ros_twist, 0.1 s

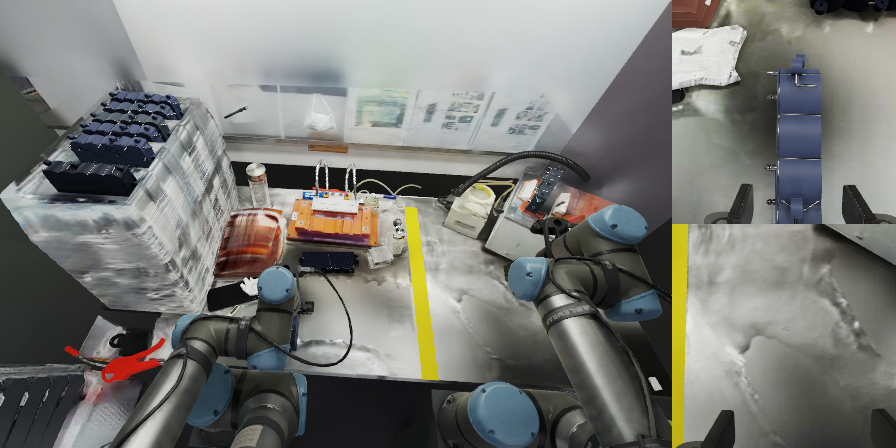R 311 -440 234, 21 0 -98, 0 -100 0, 88. L 242 178 89, 25 1 -97, 4 -100 0, 61. Camera -125 52 947, 63 1 -77, 6 -100 3

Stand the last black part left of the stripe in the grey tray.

right_twist: {linear: {x: 0.000, y: 0.000, z: 0.000}, angular: {x: 0.00, y: 0.00, z: 0.00}}
right_gripper: {position: 0.088}
left_twist: {linear: {x: 0.017, y: -0.004, z: -0.061}, angular: {x: 0.00, y: 0.00, z: 0.00}}
left_gripper: {position: 0.062}
